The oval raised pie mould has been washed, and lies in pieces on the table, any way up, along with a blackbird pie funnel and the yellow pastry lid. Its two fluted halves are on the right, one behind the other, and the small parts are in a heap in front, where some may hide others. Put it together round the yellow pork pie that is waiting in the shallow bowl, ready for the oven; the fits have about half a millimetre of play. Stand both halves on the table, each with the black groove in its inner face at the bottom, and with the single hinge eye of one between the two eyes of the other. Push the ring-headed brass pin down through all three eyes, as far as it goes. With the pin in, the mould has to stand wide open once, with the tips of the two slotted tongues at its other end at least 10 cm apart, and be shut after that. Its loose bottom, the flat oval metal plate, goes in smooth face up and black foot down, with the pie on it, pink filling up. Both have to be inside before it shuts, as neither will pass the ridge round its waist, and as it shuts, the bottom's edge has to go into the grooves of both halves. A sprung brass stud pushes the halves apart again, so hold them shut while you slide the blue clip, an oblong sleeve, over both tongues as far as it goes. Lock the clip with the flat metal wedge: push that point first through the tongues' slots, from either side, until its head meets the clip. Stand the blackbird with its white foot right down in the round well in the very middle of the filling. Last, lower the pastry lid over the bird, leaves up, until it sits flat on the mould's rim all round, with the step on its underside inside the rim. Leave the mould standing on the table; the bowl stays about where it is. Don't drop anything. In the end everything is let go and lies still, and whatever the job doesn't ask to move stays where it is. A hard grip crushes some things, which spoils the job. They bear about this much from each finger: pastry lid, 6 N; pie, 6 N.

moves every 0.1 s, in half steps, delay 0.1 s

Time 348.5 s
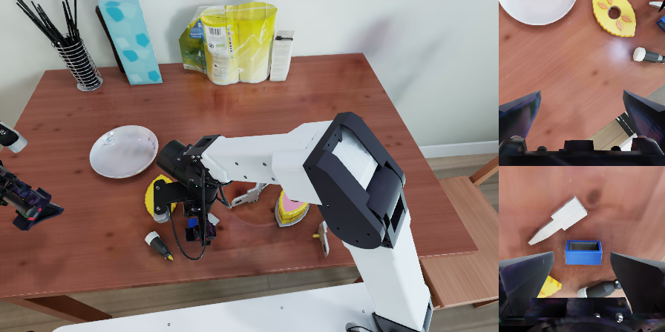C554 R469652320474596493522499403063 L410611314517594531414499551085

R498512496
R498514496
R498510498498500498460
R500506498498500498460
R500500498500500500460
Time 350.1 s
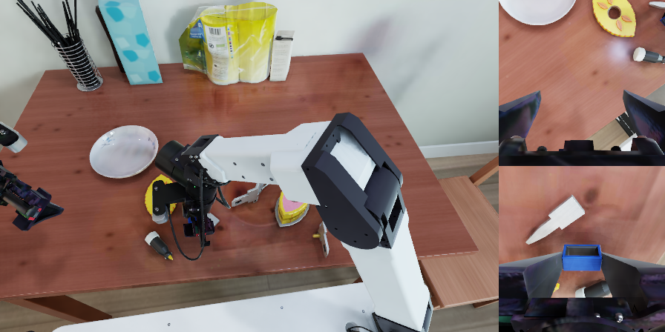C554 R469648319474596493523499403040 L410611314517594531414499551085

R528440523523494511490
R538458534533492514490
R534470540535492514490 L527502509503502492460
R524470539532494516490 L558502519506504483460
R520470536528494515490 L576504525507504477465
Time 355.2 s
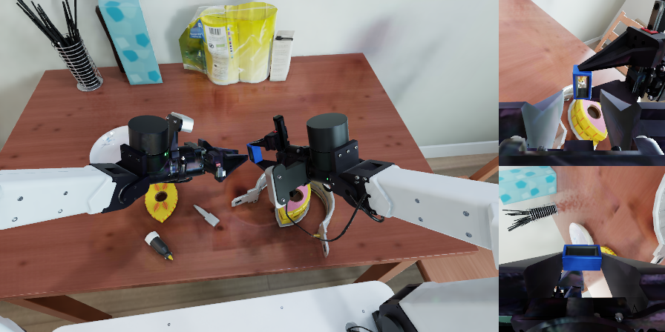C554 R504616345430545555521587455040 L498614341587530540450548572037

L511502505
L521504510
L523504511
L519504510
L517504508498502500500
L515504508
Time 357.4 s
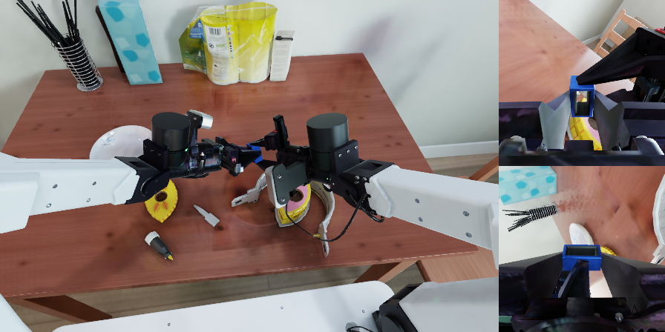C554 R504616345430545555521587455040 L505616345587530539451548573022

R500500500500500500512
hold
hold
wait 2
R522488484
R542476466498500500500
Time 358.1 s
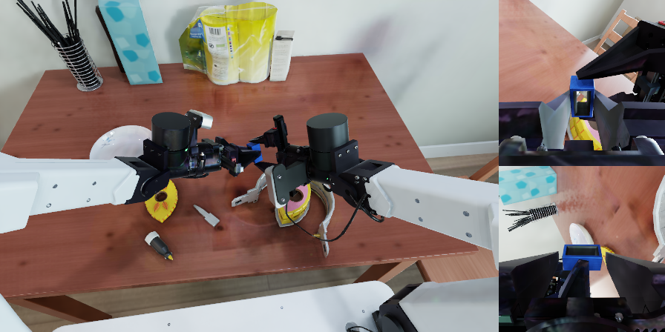C554 R505615345430544556520587456052 L505616345587530539451548573022

R538482466
R527502471484508498518
R525514473474518497518
R525516479470526499511 L482512482510500503490
R520518484472526499500 L462524462521502508490
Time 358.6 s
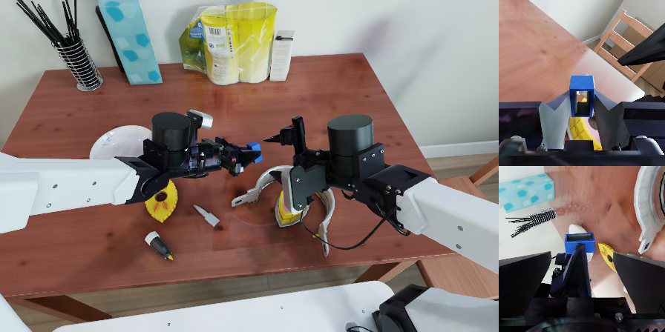C554 R512613338435550557516582445070 L504618344587530540450547573022

R515516490478522500500 L460518461525504509490
R513514489478522502500 L460508465529504507490
R513514489476524501500 L454514461531504508490
R513512489478520502500 L460514463527504507490
R515512490478520500500 L462512464529504509490
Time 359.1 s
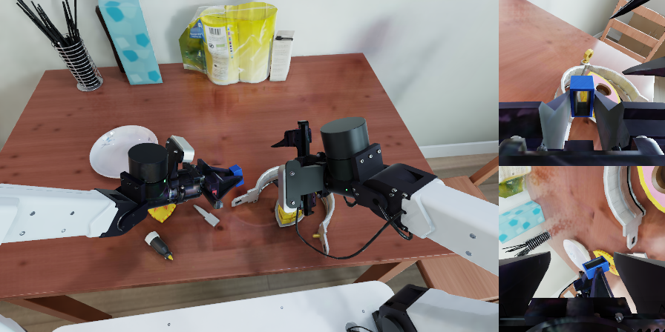C554 R515615336444560557504571430070 L494625333585530542449529581022

R515514488476522501500 L456512459533504510490
R513512487478522500500 L460512463529504509490
R513514487476522499500 L460512463529504509490
R513512487476524501500 L457514457531504510490
R513514487478520500500 L460514461527504507490
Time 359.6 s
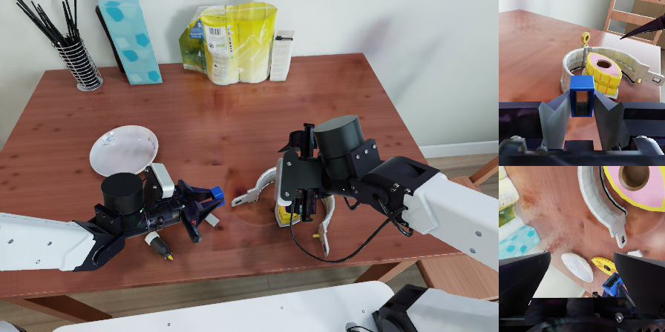C554 R517617333453569555491558419070 L483630323584529546450507586022

R516516486476524499500 L480500482518504502490
R518516484472528501500 L496490496510504499490
R518518482468530500500 L502492498
R518518480466532500500 L500496498
R520518480466532500500 L500496498
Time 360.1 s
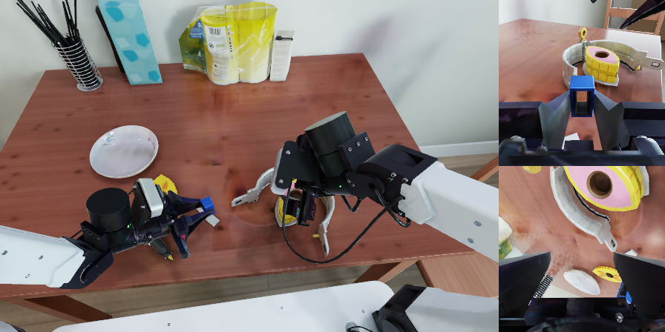C554 R520620330463580547474540412070 L481631321584526547451500587022

R520518480468532500500 L500496498
R520518480468532500500
R520518480466532500500
R521518478466532500500
R519518476466530500500
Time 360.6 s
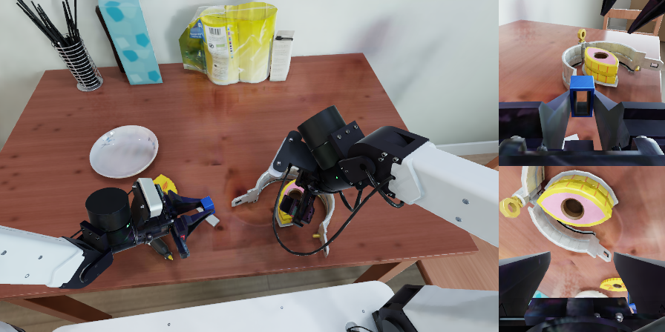C554 R524623326473590534451518414070 L481630321585526546452500588022

R519516476466530502500
R519516478466530502500
R517514476466530500500
R517516476466530500500
R517514476466530500500
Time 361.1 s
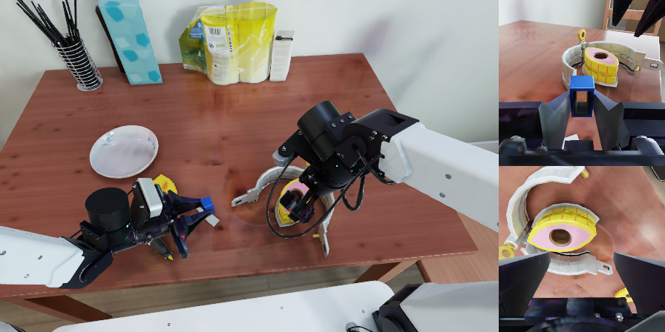C554 R528627322478596516432497427070 L481630321585526546452500588022

R517514476466530502500
R517514474466530502500
R517514474466530500500
R517514474466530500500
R517514476466530500500
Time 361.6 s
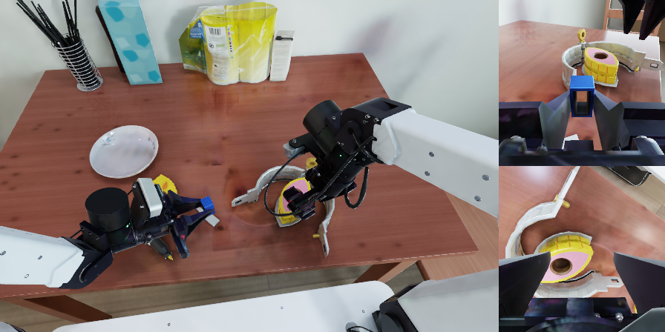C554 R531630318478598498416480449070 L481630321585526546452500588022

R517512474466530502500
R515512474466530502500
R515510474466530502500
R515510475466530500500
R515516477470526501500
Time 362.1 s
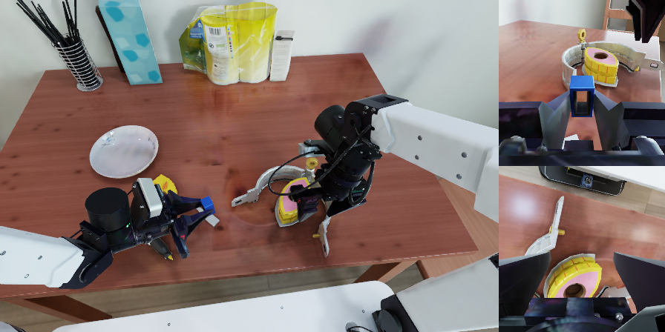C554 R535633314474594479407470477070 L481630321585526546452500588022

R510522479474522501500
R508518483482512500500
R503516488490504501500
R501518492
R501518494
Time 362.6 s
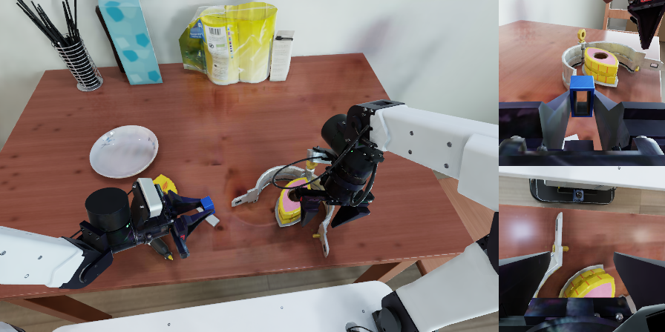C554 R536637312471592472406468490070 L481630321585526546452500588022

R503516494
R503516494
R503518494
R501516494
R501510494
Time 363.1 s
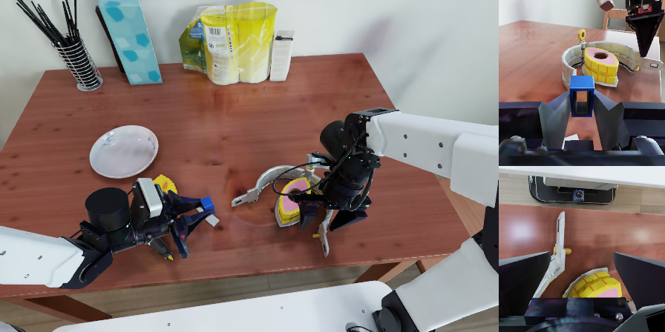C554 R536641312471592472406467490070 L481630321585526546452500588022

R501504494
R503500494
R503500492
R503500492
R501500492
R501500494
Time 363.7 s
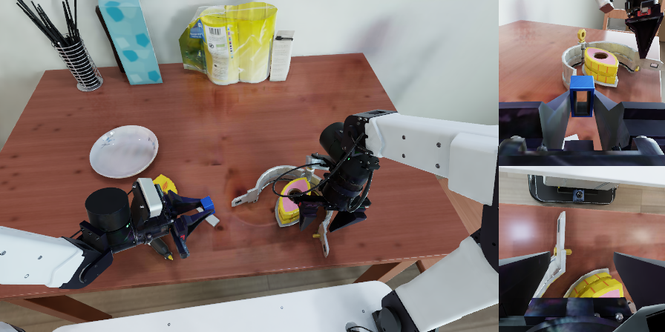C554 R536641311471591472406467490070 L481630321585526546452500588022

hold
hold
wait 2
R482500502500514500500
R463500506500526500500
R450500513502536500500
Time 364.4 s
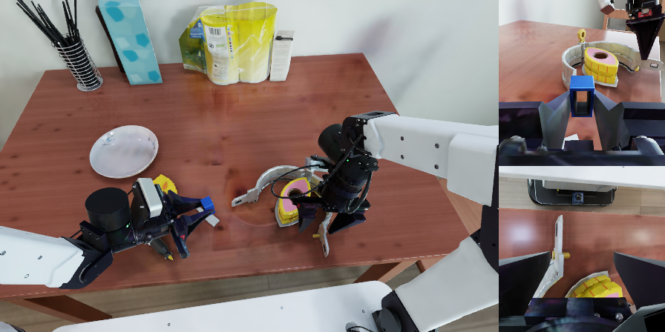C554 R533641311470591472406468496070 L481630321585526546452500588022

R448500516502538500500
R447498520502540502500
R447496522502540502500
R449496526502540500500
R450498529502540500500
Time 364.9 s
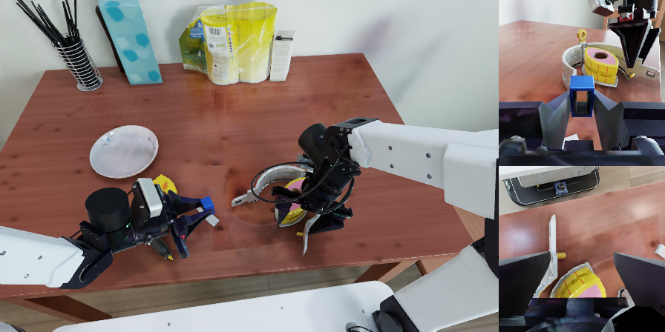C554 R522641313464591481408468522070 L481630321585526546452500588022

R452498533502540502500
R454498535502540502500
R453496539502540500500
R455496541502540500500
R461498546504540500500
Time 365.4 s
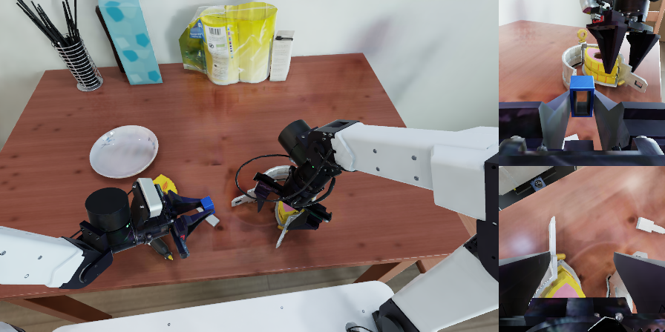C554 R512641319460591491418468547070 L481630321585526546452500588022

R464500548504542498500
R464498550504540498500
R466496553504538500500
R478496538506526501500
R484498534506522501500
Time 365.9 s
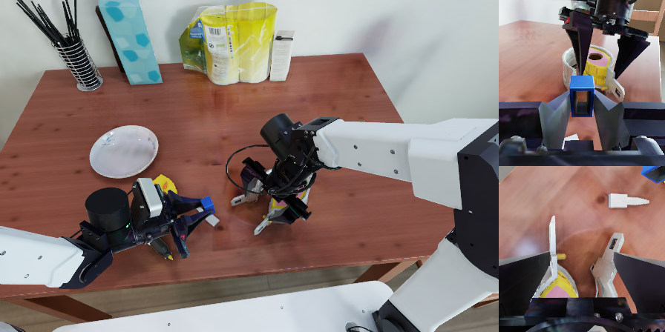C554 R505641327459591501432469567071 L481630321585526546452500588022

R484498534506522501500
R486496531506516501500
R486496531506516501500
R488498531506516499500
R488498531506516499500
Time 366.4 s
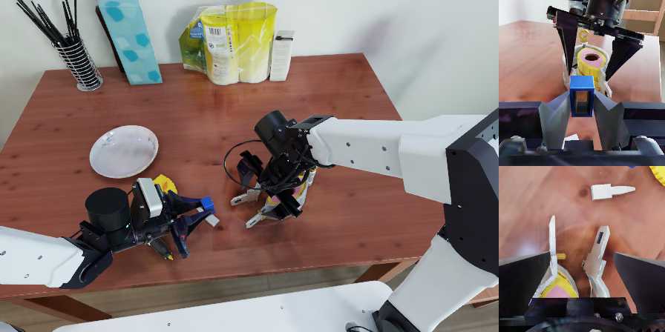C554 R502641330460591505440470574071 L481630321585526546452500588022

R493496525506512499500
R493496525506512501500
R491496527506512501500
R491496529506514501500
R491498529506514499500
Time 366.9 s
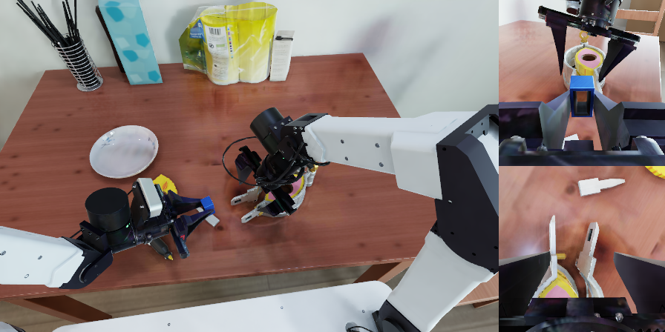C554 R501641333460591508446470579071 L481630321585526546452500588022

R493498523506510499500
R496498518508506499500
R498498514506504499500
R498498514506504501500
R498496514506504501500
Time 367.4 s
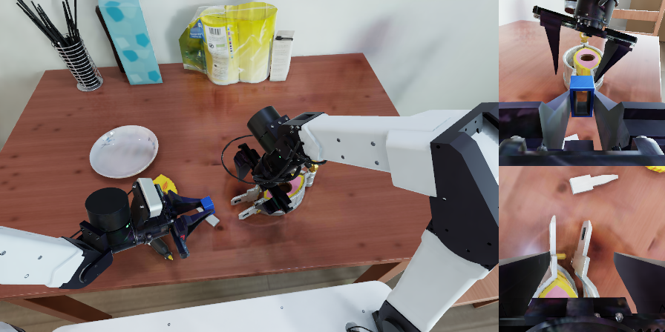C554 R500641334461592509448470580071 L481630321585526546452500588022

R498496514506504501500
R501498512
R501498508
R501498506
R502500504
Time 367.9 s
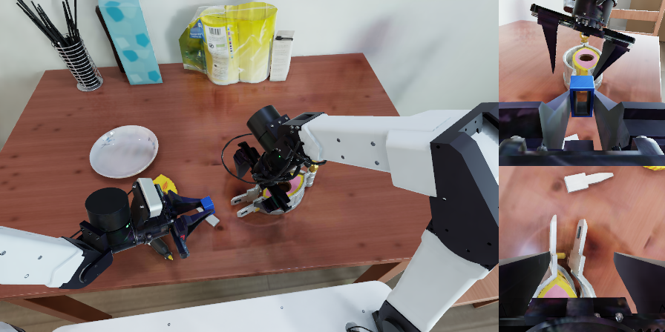C554 R500641336461591511449468580071 L481630321585526546452500588022

hold
hold
hold
R504500498492502497485 L511526509500504500490
R506502497487504494485 L522550519500506500490
R507506491480506496491 L526556523502508500490
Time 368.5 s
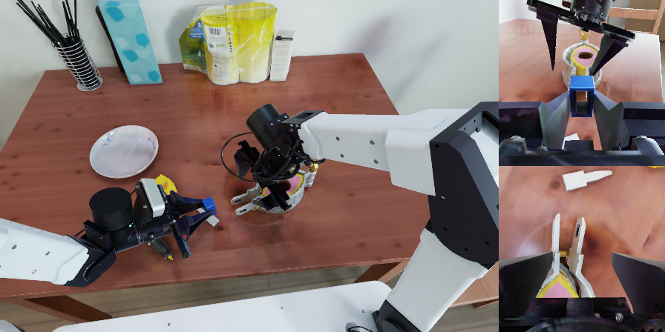C554 R500641337462592510450470581057 L483636322585527545453501588022

R506506487482504496500 L522536517504508498490
R504506484480504498500 L521526512504506496490
R504506482480502498500 L519526508
R504508480480502498500 L515524506
R502506480482502498500 L511520505
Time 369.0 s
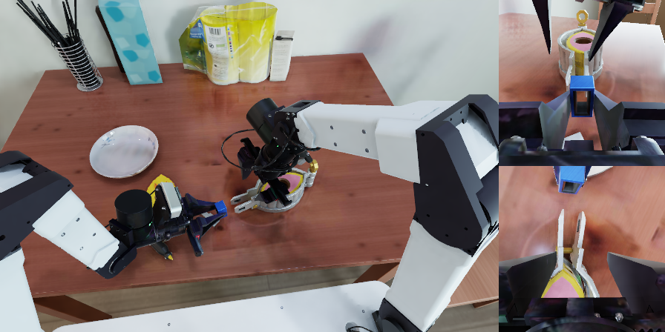C554 R501641337466594503453479586056 L487644325587526541457500590022

R502506482484502498500 L509518507
R502506482486502498500 L508516505
R502506482486502498500 L508516505500500500490
R500504484488502501500 L506512505
R504506482478504498500 L502508502
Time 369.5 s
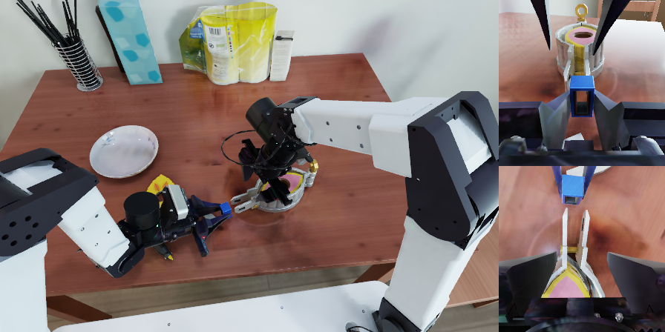C554 R502642336467594499454485588056 L489647327587525541458499591022

R508508479466508494500 L500504498
R509508477472506495500 L500504498
R505504476482502498500 L500504498
R498500482490500501464 L500504498
R498502484492500501464
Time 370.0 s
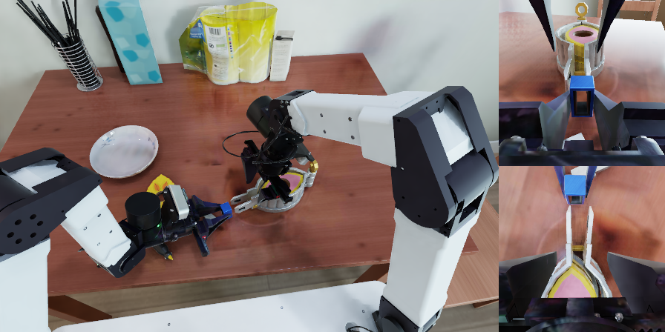C554 R503642336470595490457495590043 L489647327588525541458499591022

R498502484492500501477
R499504490
R499504492
R499502492
R501502494
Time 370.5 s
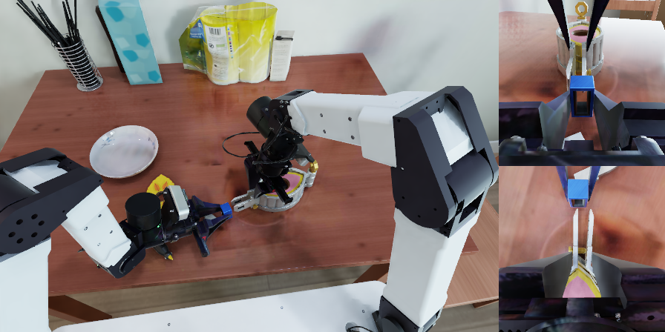C554 R503642335469594488457497590021 L489647327587525541457499591022

R501502494498500500479
R501502494498500500479
R500502498500500500491
R500502500500498500491
R500500500500498500491
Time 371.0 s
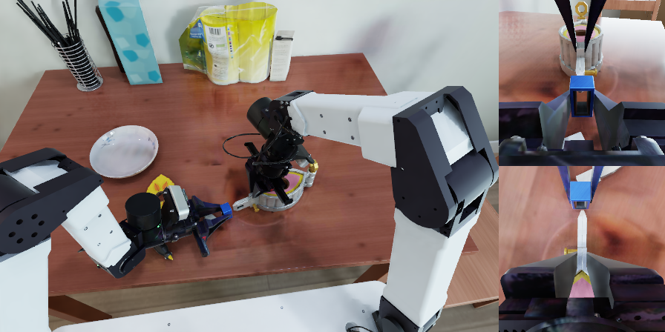C554 R503642334469594487457498590010 L489647327587525541457499590022

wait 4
L504500504498502500490
L507500509498504500490
L511502507
L512504503
L510504501
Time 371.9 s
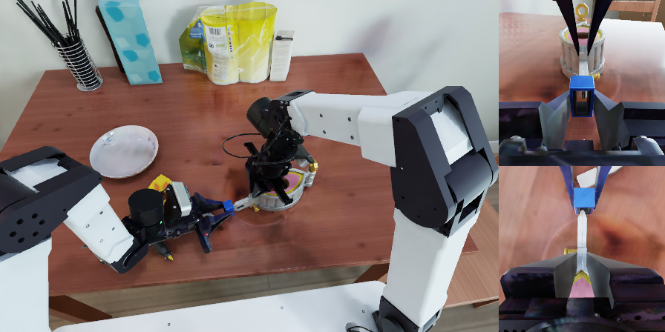C554 R503642334469594487457498590010 L491647328588525540459499591022

L510504503
L511504505
L509502505
L509502505
L511502505
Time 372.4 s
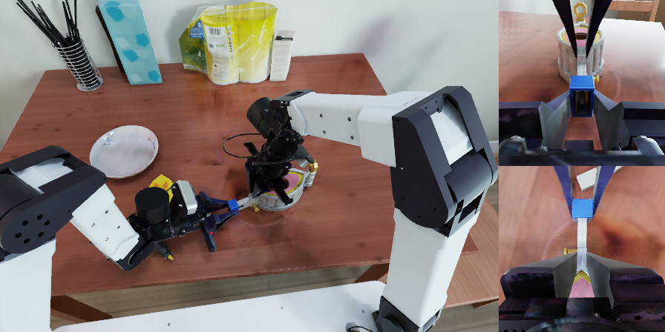C554 R503642334469594487457498590010 L493647329588525540459500591022

L509500505
L509500505
L513500508
L511500505
L509500505
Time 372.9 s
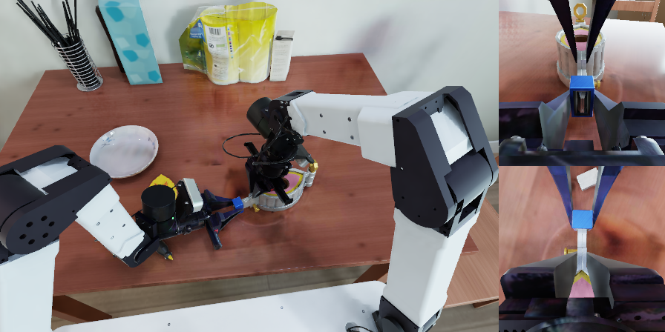C554 R503642334469594487457498590010 L496647331588526540459500591022

L511500505
L511500505
L511500505
L513500508
L509500505
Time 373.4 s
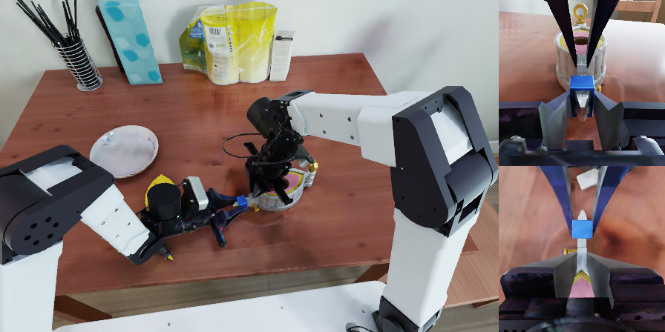C554 R503642334469594487457498590010 L499647332588526540459500591022

L509498505
L511496505502500500490
L509496505
L506496503
L504496502
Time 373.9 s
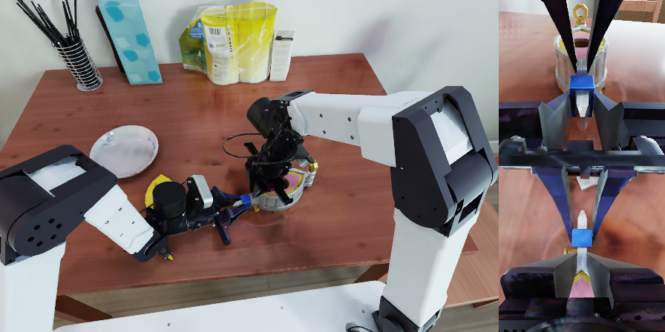C554 R503642334469594487457498590010 L500647332588526540459500591022

L504496502
L504496502
L504496502
L502498502
L502498502
L502496502
L500500500500500500523
L498502498500500500524
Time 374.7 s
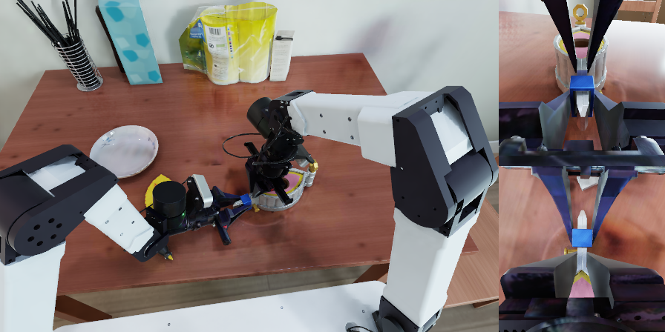C554 R503642334469594487457498590010 L500647333588526540459500591025

L498504498500500500519
L496506498
L471500487
L448492476
R500500500500500500517 L450488478501506510500
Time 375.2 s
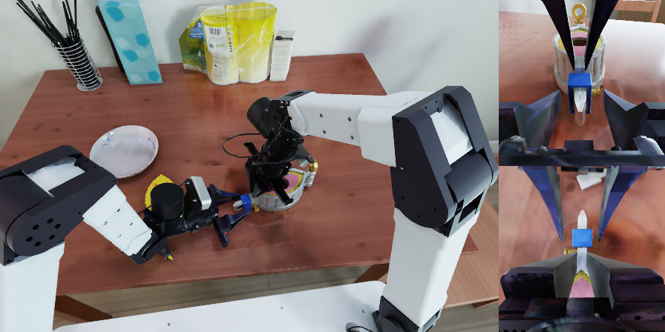C554 R503642334469594487457498590010 L496647330588526540458500591044

R500500500500500500517 L464488482504516521500
R508476503500500500514 L476500483503522530500
R517448512 L482512484502526536500
R544450523502502500540 L486516484502526538500
R563468529500502500540 L484516484502526538500
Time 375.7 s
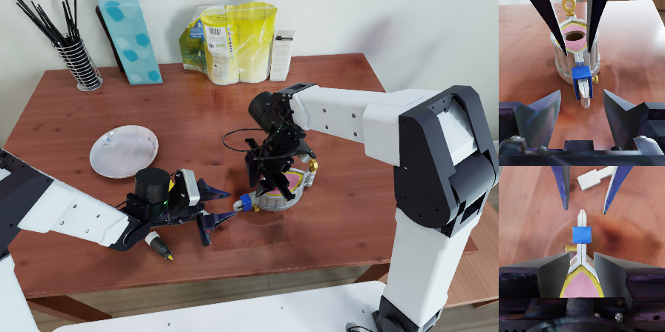C554 R505637335469594487456498590040 L492644329586542529473488596044

R550486520500502500540 L486514484499518526500
R550494522500500500529 L486512484498516522500
R552498524500500500517 L487508487500516520500
R557502529500502500506 L489502489500516520500
R546504523 L489504489500512518500
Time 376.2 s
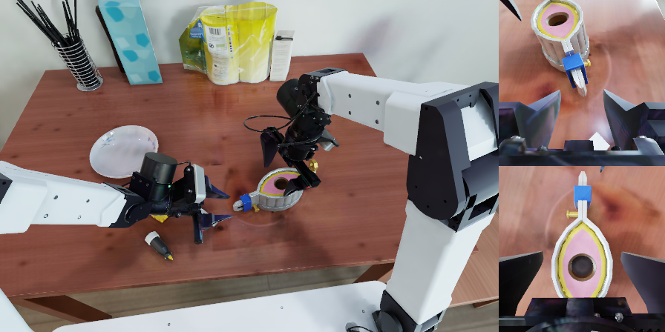C554 R519637342469594486459499591088 L490645328580557519488483598044

R523500511 L487506489499516524500
R509496505 L485506488501522530500
R504496502 L481506486502526536500
R504496502 L480510482502526538500
R504496502 L478512481502526540500
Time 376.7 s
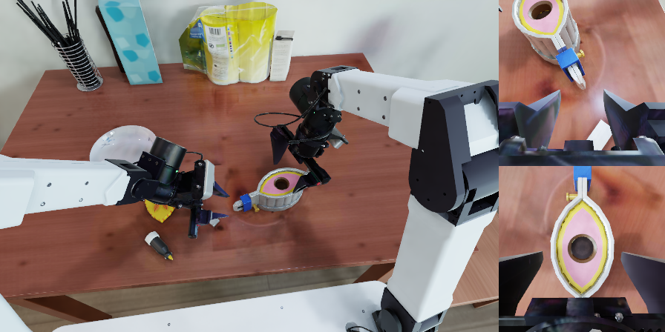C554 R521637343469594486458499591088 L489644328567573511508479597044

R504496502 L478512481500526540500
R502496502 L478512481500526540500
L476512481500526538500
L476510481500526538500
L476508481500526540500
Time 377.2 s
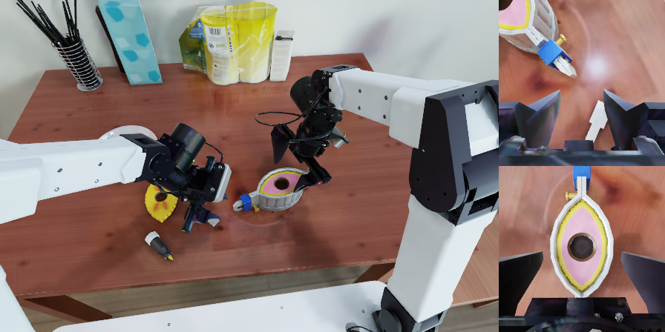C554 R522637343469594486458499591088 L486645327544589504532480593044

L478508481498526540500
L476508481498524540500
L474508483498524540500
L474506483500526540500
L472506483500526540500
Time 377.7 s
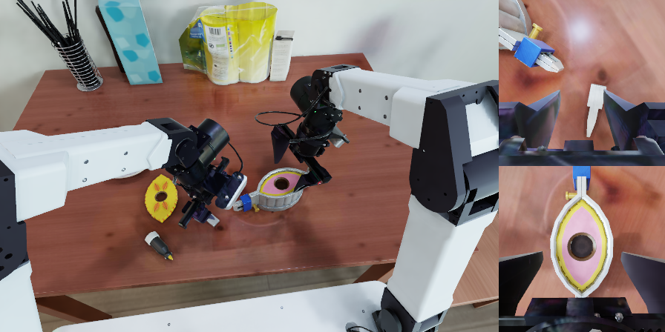C554 R522637343469594487458499591088 L483646326517599502554489583044

L474504483498526540500
L478504483495516526500
L482504484494506513500
L487502489495500506500
L491502489496500504500
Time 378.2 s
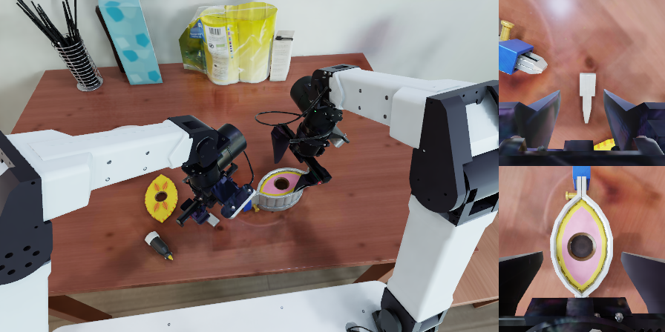C554 R522637343469594487458499591088 L481646325501600503564497577044

L491502489494500503500
L491502489494500503500
L493502491
L496502496
hold
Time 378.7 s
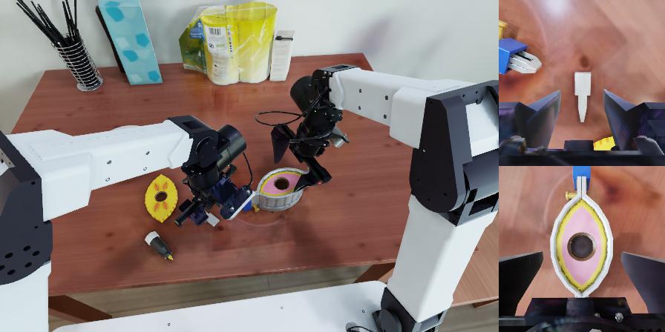C554 R522637343469594487458499591088 L480646324500600501564500577044

hold
hold
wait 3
R498510498 L500516500
R494518497 L500528500500502500500
R494516497 L500528502
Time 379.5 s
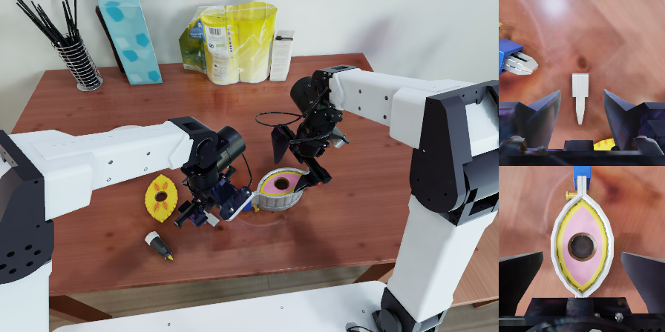C554 R522638342469594486458499591088 L480649323499600499564501577044

R492516499 L502522504
R494518499 L504520504
R494518499 L504520502
R494516497 L502516502
R494516497 L502510502
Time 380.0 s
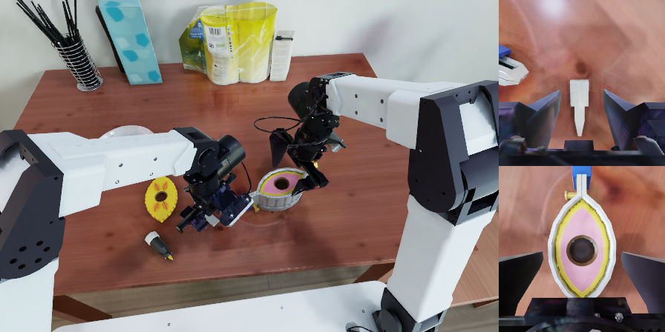C554 R521640342469594487458499591088 L480654324499600499564501577044

R492518497 L502508502
R492520497 L502508502
R494518497 L502508502
R496512500 L502504500500500498460
R498508500 L502502500500500498460
